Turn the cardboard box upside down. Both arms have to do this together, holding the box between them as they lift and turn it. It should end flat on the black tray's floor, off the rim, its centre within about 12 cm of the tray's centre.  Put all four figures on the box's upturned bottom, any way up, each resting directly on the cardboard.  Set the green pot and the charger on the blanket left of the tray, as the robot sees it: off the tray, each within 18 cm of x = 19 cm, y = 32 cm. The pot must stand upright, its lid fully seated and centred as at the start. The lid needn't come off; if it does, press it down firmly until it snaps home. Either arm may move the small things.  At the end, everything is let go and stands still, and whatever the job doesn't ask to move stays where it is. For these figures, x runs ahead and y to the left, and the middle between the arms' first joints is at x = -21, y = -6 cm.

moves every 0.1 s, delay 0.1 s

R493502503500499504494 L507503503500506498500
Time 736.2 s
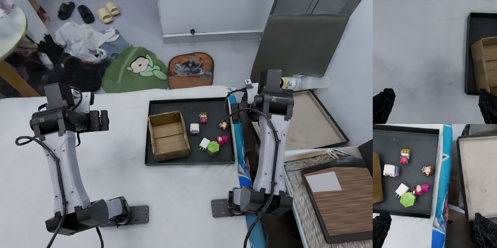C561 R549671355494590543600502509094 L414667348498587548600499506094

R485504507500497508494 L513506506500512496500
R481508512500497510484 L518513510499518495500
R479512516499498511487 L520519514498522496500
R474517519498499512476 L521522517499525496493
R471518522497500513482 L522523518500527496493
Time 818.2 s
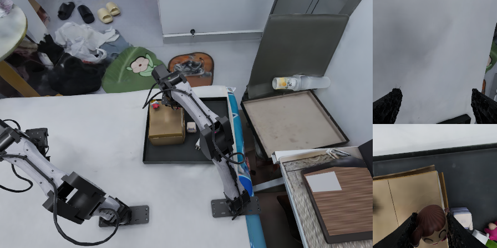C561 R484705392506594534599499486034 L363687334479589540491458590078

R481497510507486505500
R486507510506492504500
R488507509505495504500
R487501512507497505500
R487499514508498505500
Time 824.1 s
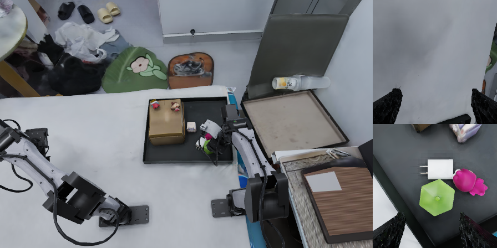C561 R522718346469593517555503583062 L363687334479589540491458590078

R492503511505497504500
R493500511506497504500
R493497511506498504500
R494495512506498504500
R493495511506498504500
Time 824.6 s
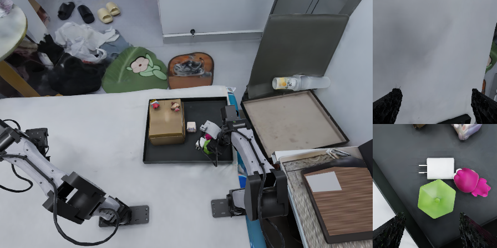C561 R522721346469594517555504583062 L363687334479589540491458590078

R493495511506498504500
R493495511506498505500
R493495511506498505500
R493495511506498505500
R493495510505497505500
R493495510505497505500
R492495510505497505500
R492495510505497505500
R492495510505497505500
R492495510505497505500
R492494510506497505500
R492494510506497505500
R492495509505497504500
R492495507504497504500
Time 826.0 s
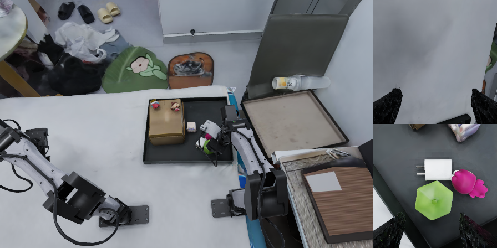C561 R522721347469593518555502583062 L363687334479589540491458590078

R493495507504497504500
R494495507504498504500
R494495507504498504500
R493495507504497504500
R493495507504497504500
R493495507504498504500
R494495507504498504500
R494500509505501504500
R494505511505504503500
R494511513506509503508
R494514515506514502508
R494516515506515502500
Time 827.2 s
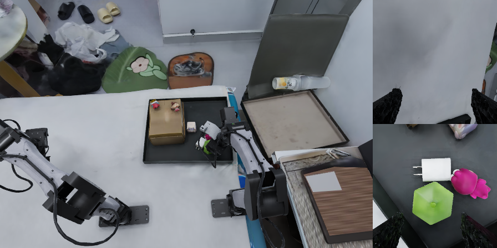C561 R522725348470593520559502581067 L363687334479589540491458590078

R494515515507515503500
R494514515507511503500
R495512515507508503500
R494507515507504503500
R494505514506503503500
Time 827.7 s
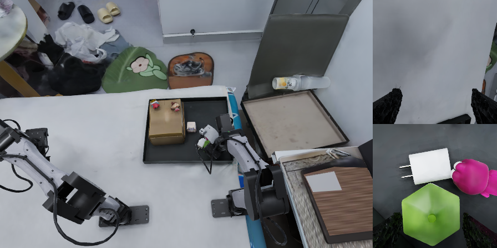C561 R522733348474594524569500572069 L363687334479589540491458590078

R494504513506501503500
R494505511505501503500
R494505510505500503500
R494504510505500503500
R494501510505500503495
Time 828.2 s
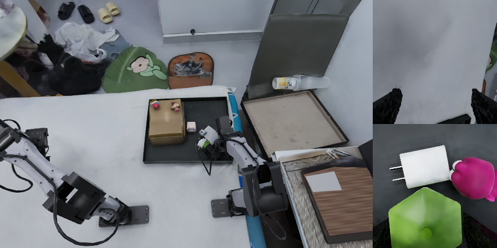C561 R522736348475593525570500571069 L363687334479589540491458590078

R494498510505500503495
R494497509505500503492
R494497508504500503492
R494497508504500503492
R494496508504500503492
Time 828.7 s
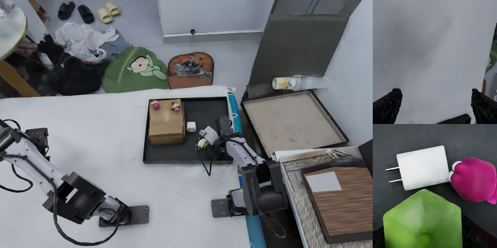C561 R522738349474593526570499571058 L363687334479589540491458590078

R494496508504500503492
R494496508504500503492
R494496508504500503492
R494496508504500503492
R495497506503500503495
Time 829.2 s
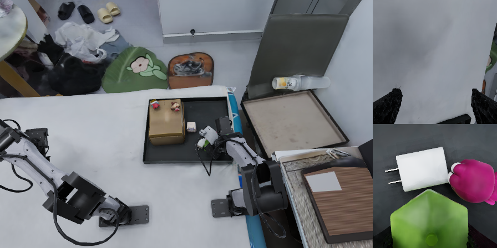C561 R522738349474593527570499571049 L363687334479589540491458590078

R496498504502500502495
R496500502501499502506
R496503501
R497503501
R497502501
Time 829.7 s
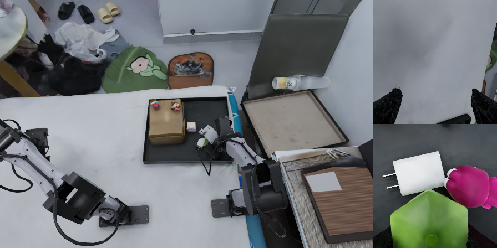C561 R521738351474592529571498571048 L363687334479589540491458590078

R497500500
R497500500
R497501500
R497501500
R497500500
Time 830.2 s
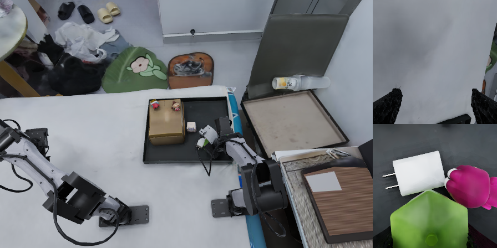C561 R521738351474592530571498571048 L363687334479589540491458590078

R497500500
R497501500
R497500500
R497500500
R497500500
R497500500
R497500500
R497501500
R497501500
R498500499
R498501499
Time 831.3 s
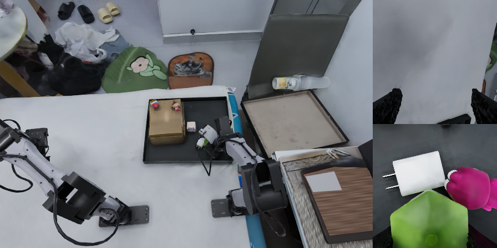C561 R521738351473592530571498571048 L363687334479589540491458590078

R498501499
R499500499
R499501498
R499500498
R499500499
R499501498
R499500498
R493483492498497504500
R488467485497494507500
R489447485497494506500
R492431490500495504500
R493424492500494502500
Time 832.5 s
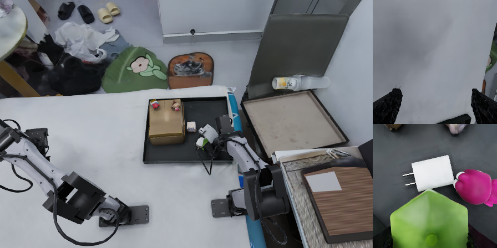C561 R519730350468591528569502572048 L363687334479589540491458590078

R494427485498493501500
R483446482494493497500
R473463481492494494500
R477480482492497493500
R480489490494501494500
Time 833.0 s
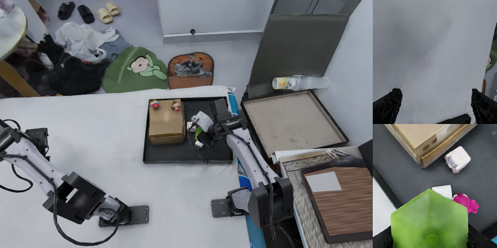C561 R509706350464589526561502579048 L363687334479589540491458590078

R479490496497503495500
R470485501501502497500
R475484503502502498500
R475486506503503499500
R472486508504503499500
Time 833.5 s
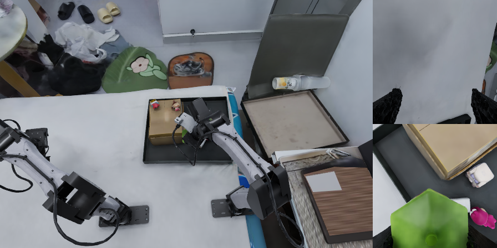C561 R496705347465592520558504582048 L363687334479589540491458590078

R463486509505501500500
R470485510506502501500
R469486511506503501500
R467486511505503501500
R458487510505501501500
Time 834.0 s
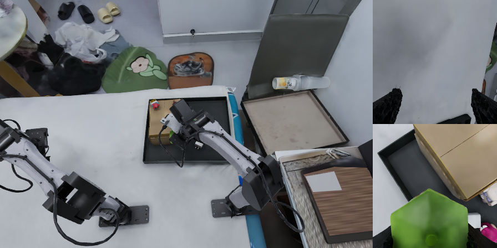C561 R485704346466592519556503583048 L363687334479589540491458590078

R470488510505502501500
R471488510505503501500
R468487510505503501500
R458487509505501501500
R469489507504501501500
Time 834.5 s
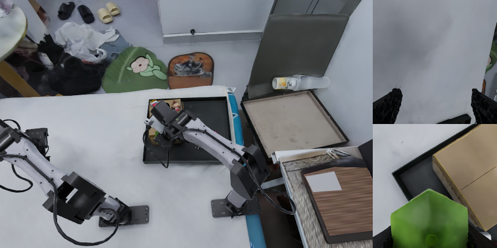C561 R468704346465592518553503585048 L363687334479589540491458590078

R471492505503501499500
R470493502502502496500
R469494500501501495500
R469496498500500495500
R472497500500501495500
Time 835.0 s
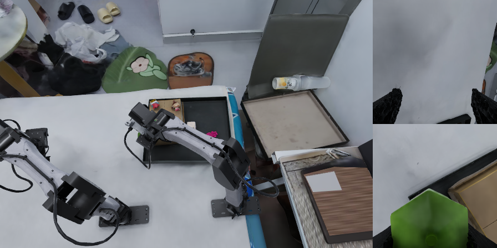C561 R452704345464592517549503587048 L363687334479589540491458590078

R469495503502501496500
R465495502502501497500
R465496500502500496500
R465496501502500496500
R466497502503500499500
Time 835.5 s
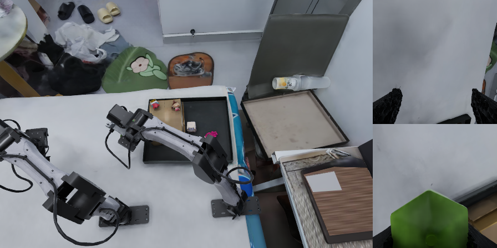C561 R434704345464592516546503589048 L363687334479589540491458590078

R468498502504500501500
R468499503505500503500
R475497505505501503500
R473504504505499504500
R469509503505498506500
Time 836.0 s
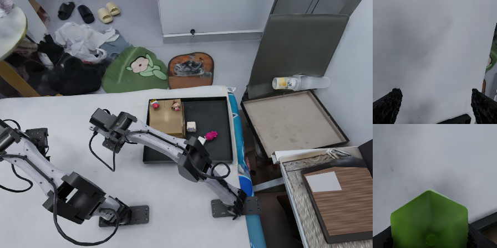C561 R420705344459590516542503591048 L363687334479589540491458590078

R461513503505496510500
R464509503505496510500
R474516503503497506500
R484528502500497500500
R490541501498497496500
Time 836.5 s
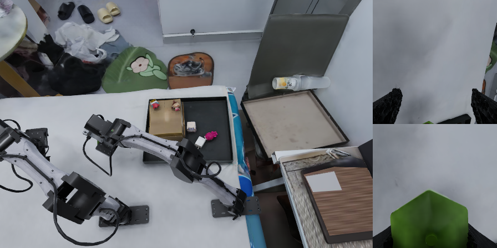C561 R410711343453587516539504592048 L363687334479589540491458590078

R494536500498497495500
R497534502499498495500
R498531504501499496500
R498526505502500496500
R499531506502501496500
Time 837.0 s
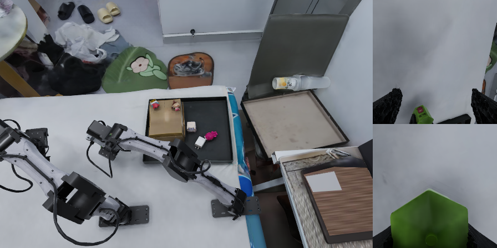C561 R409726343459590512538505592048 L363687334479589540491458590078

R500532507503501495500
R500527507503501496500
R501523508504502497500
R502519509505503498500
R502516509505503498500
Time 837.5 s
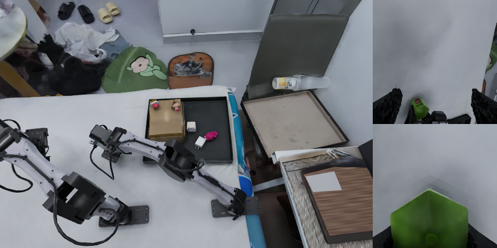C561 R409736343462592511539505592048 L363687334479589540491458590078

R500512509505503499500
R500511508505502499500
R501514507504502498500
R503517506503502498500
R505520505502502497500
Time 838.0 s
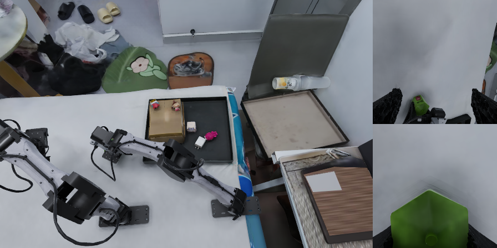C561 R408738344461591514539503592048 L363687334479589540491458590078

R507520504502502496500
R509519502501502495500
R511519501501502493500
R513519501500502493500
R513519501500502493500
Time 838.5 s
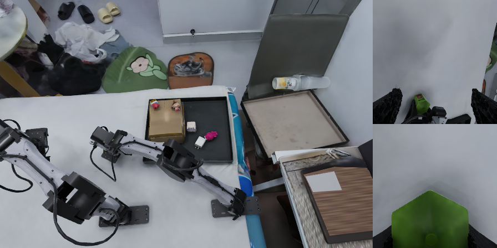C561 R406738345458589515539503592048 L363687334479589540491458590078

R513519501500502493500
R513519500500502492500
R513519500500502492500
R513518501500502492500
R513518501500502492500
R513518500500502492500
R513518501500502492500
R513519501500502492500
R513518500500502492500
R513518501500502492500
R513519501500502492500
R513519500500502492500
R513519500500502492500
R513519501500502492500
R513518501500502492500
R513518501500502492500
R513518500500502492500
R513519500500502492500
R513519501500502492500
R513519501500502492500
R513518500500502492500
R513506500500502492500
R513493501500502492500
R513493501500502493519
R510494502501502494519
R512478501501502495511
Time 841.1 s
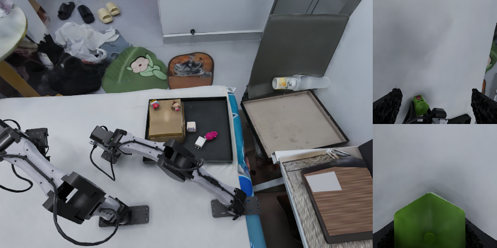C561 R407737345460591514539503592060 L363687334479589540491458590078

R513458501502502496500
R512445501503502500500
R514439501505503502500
R516438501505510504500
R514433503506518506500
